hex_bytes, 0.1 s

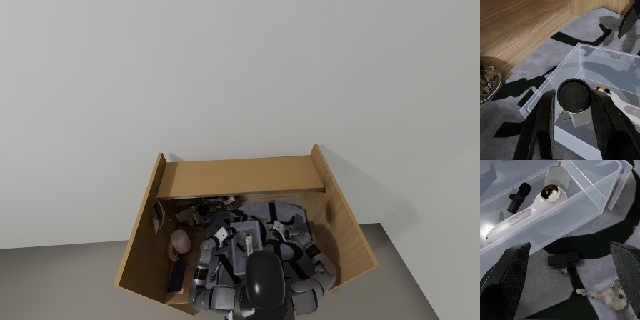R 142 1019 398, -77 60 22, 38 16 91, 64. L -48 976 408, 74 31 60, 59 13 -79, 27. Camera 1111, -1 72 69, 100 2 0

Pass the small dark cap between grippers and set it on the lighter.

7B27DC8507EF7B276336278B7C37A2886770787FFF
